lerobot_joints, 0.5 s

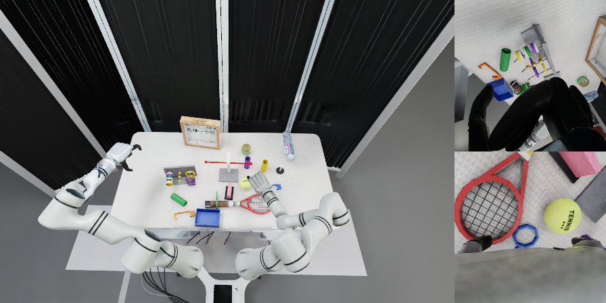R joints 39 -79 9 -112 -55 63 -75, 401 -167 98, 14 10 -98, 78 61 18, 103, tips -23 68 132, -30 160 134, -29 87 77, -41 86 60, -60 81 54. L joints -35 -33 1 -86 97 55 -36, 431 417 285, 8 -51 -86, 93 -26 24, 95, tips 24 71 132, 41 154 140, 36 84 80, 49 85 63, 64 81 53. Camera -173 -37 1255, 56 2 -83, 3 -100 -1
{"right_j1.pos": 39.5, "right_j2.pos": -79.1, "right_j3.pos": 9.0, "right_j4.pos": -111.7, "right_j5.pos": -55.0, "right_j6.pos": 62.8, "right_j7.pos": -75.2, "right_grip.pos": 99, "right_thumb_x.pos": -22.5, "right_thumb_y.pos": 67.9, "right_thumb_z.pos": 132.3, "right_index_x.pos": -30.2, "right_index_y.pos": 159.7, "right_index_z.pos": 133.6, "right_middle_x.pos": -28.6, "right_middle_y.pos": 87.0, "right_middle_z.pos": 77.4, "right_ring_x.pos": -40.8, "right_ring_y.pos": 85.8, "right_ring_z.pos": 59.8, "right_little_x.pos": -59.9, "right_little_y.pos": 81.0, "right_little_z.pos": 54.4, "left_j1.pos": -35.4, "left_j2.pos": -32.8, "left_j3.pos": 0.9, "left_j4.pos": -86.1, "left_j5.pos": 96.6, "left_j6.pos": 54.9, "left_j7.pos": -36.0, "left_grip.pos": 93, "left_thumb_x.pos": 23.9, "left_thumb_y.pos": 71.3, "left_thumb_z.pos": 132.4, "left_index_x.pos": 41.3, "left_index_y.pos": 153.6, "left_index_z.pos": 140.3, "left_middle_x.pos": 35.6, "left_middle_y.pos": 84.3, "left_middle_z.pos": 80.4, "left_ring_x.pos": 48.5, "left_ring_y.pos": 85.4, "left_ring_z.pos": 63.3, "left_little_x.pos": 64.1, "left_little_y.pos": 81.0, "left_little_z.pos": 53.2}

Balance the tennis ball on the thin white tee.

{"right_j1.pos": 51.8, "right_j2.pos": -83.3, "right_j3.pos": 11.0, "right_j4.pos": -107.0, "right_j5.pos": -41.1, "right_j6.pos": 58.3, "right_j7.pos": -82.6, "right_grip.pos": 88, "right_thumb_x.pos": -22.2, "right_thumb_y.pos": 72.2, "right_thumb_z.pos": 130.6, "right_index_x.pos": -31.0, "right_index_y.pos": 155.0, "right_index_z.pos": 134.8, "right_middle_x.pos": -28.6, "right_middle_y.pos": 87.0, "right_middle_z.pos": 77.4, "right_ring_x.pos": -40.8, "right_ring_y.pos": 85.8, "right_ring_z.pos": 59.8, "right_little_x.pos": -59.9, "right_little_y.pos": 81.0, "right_little_z.pos": 54.4, "left_j1.pos": -35.4, "left_j2.pos": -32.8, "left_j3.pos": 0.9, "left_j4.pos": -86.1, "left_j5.pos": 96.6, "left_j6.pos": 54.9, "left_j7.pos": -36.0, "left_grip.pos": 91, "left_thumb_x.pos": 23.9, "left_thumb_y.pos": 71.2, "left_thumb_z.pos": 132.4, "left_index_x.pos": 41.3, "left_index_y.pos": 153.7, "left_index_z.pos": 140.3, "left_middle_x.pos": 35.6, "left_middle_y.pos": 84.3, "left_middle_z.pos": 80.4, "left_ring_x.pos": 48.5, "left_ring_y.pos": 85.4, "left_ring_z.pos": 63.3, "left_little_x.pos": 64.1, "left_little_y.pos": 81.0, "left_little_z.pos": 53.2}
